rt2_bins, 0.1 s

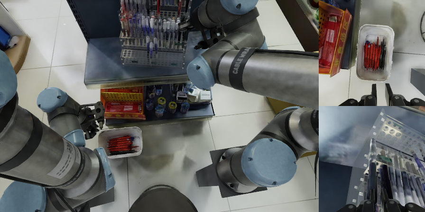R 516 -207 748, 59 14 -79, -24 97 0, 13. L 261 221 488, 2 -9 -100, -100 -6 -2, 16. Camera -21 -15 1250, 41 -6 -91, -15 -99 0

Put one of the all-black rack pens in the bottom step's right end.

0 128 128 128 128 128 128 255 128 128 128 128 128 128 207
